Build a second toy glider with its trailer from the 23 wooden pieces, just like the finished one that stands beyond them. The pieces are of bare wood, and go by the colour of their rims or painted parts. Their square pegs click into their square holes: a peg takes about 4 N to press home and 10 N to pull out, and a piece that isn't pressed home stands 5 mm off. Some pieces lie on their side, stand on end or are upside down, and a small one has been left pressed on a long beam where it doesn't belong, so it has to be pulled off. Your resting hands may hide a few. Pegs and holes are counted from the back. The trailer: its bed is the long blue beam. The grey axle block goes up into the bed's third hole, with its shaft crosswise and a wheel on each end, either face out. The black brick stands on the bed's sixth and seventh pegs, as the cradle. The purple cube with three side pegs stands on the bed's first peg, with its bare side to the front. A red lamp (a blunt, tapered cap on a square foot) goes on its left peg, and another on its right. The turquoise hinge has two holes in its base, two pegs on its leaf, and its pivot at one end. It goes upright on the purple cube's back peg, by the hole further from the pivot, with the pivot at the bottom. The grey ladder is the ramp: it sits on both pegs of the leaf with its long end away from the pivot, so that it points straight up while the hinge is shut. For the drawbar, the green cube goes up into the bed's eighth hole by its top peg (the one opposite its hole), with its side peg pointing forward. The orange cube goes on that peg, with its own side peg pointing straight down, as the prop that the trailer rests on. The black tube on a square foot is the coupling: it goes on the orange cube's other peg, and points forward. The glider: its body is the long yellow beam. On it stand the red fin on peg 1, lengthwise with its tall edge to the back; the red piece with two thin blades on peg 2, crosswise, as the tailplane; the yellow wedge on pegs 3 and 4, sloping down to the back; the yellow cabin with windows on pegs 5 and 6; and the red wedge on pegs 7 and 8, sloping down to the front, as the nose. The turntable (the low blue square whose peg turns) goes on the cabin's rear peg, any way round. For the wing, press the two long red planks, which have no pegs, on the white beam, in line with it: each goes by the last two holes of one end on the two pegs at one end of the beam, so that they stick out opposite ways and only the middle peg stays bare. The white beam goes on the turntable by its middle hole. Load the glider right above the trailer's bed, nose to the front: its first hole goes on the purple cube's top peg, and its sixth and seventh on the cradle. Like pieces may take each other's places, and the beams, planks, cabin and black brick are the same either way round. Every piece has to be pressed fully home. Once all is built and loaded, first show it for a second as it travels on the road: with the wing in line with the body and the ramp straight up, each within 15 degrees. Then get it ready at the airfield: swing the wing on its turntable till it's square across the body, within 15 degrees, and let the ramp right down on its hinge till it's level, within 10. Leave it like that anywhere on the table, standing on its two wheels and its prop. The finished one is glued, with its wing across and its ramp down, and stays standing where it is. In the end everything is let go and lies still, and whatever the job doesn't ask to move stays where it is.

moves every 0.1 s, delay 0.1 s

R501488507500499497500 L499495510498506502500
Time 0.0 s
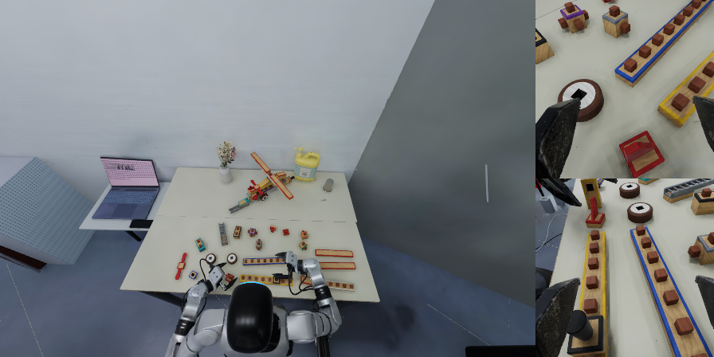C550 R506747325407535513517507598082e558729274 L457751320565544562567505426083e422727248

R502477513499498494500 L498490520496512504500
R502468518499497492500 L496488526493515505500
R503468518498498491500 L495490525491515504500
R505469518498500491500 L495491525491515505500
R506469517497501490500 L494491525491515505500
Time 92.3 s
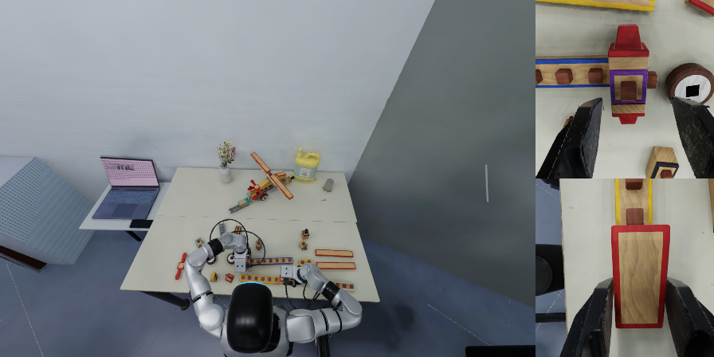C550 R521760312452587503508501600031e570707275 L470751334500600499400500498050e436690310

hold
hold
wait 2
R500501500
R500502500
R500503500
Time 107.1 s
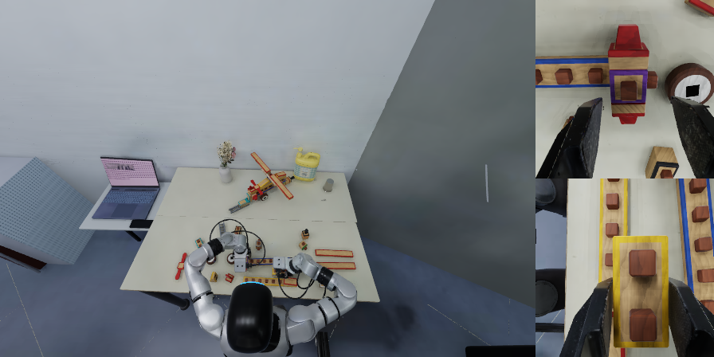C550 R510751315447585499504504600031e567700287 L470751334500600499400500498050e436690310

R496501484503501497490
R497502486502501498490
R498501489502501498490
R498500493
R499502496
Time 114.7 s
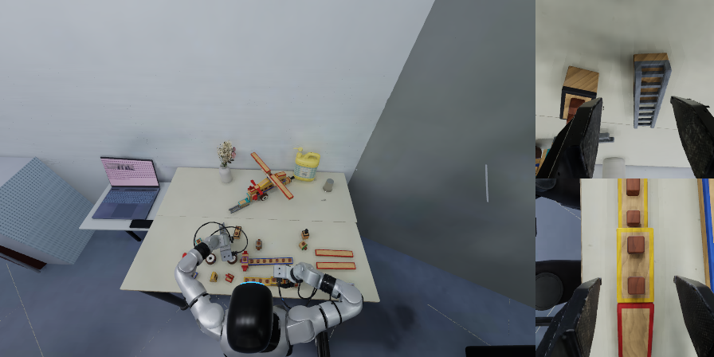C550 R513752310450587503505500600051e569698282 L445755359490590542403500476050e427693305

L488507508504498502500
L492506507504499502500
L492506506503499502500
L493506506503499502500
L493506506503499501500
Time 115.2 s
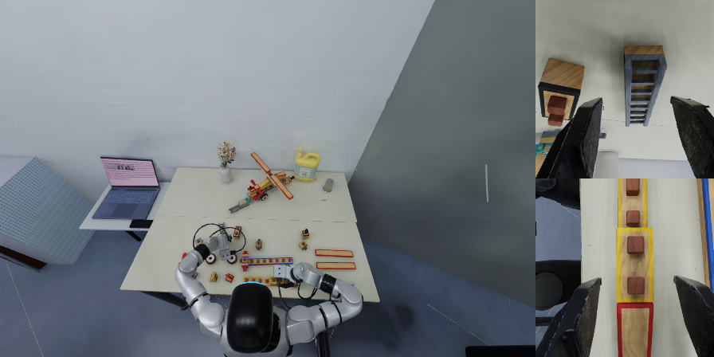C550 R513752310450587503505500600051e569698282 L442757362488588546404500474050e427695305

L493506506503499501500
L495503504
L497502502
L498501500
L498502500
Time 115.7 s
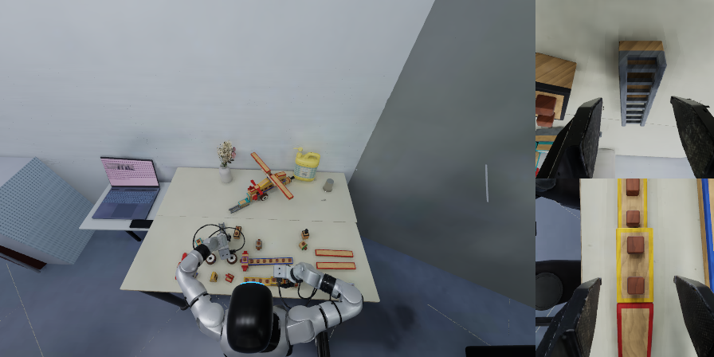C550 R513752310450587503505500600051e569698282 L441758363487587548404501472050e427696306

L498502500
L498502500
hold
hold
hold
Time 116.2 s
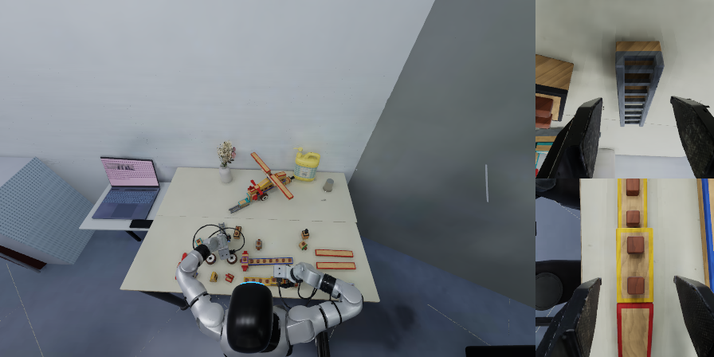C550 R513752310450587503505500600051e569698282 L440759363487587548404500473050e428696306

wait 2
L499506502
L498511504
L498513505
L497507504
L497506503
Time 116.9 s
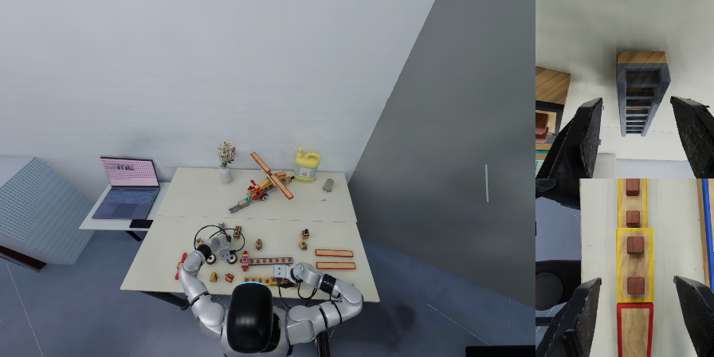C550 R513752310450587503505500600051e569698282 L440763364487587548404501473050e429698307

L497506502
L498508502
L498507503
L498505502
L498504501
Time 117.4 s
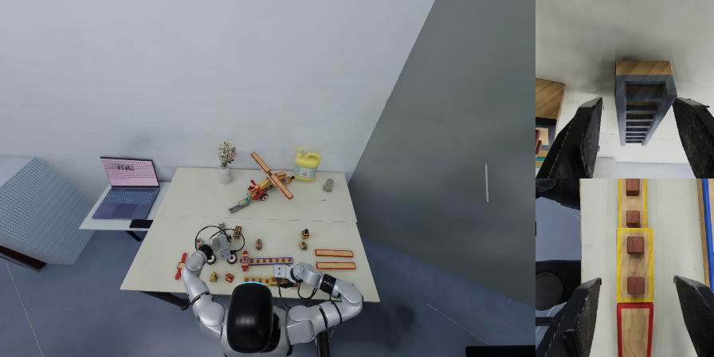C550 R513752310450587503505500600051e569698282 L440766365487587548404501473050e431700308

L498504501
L499504501
L499502501
L498500500500500501460
L499500499500500501460
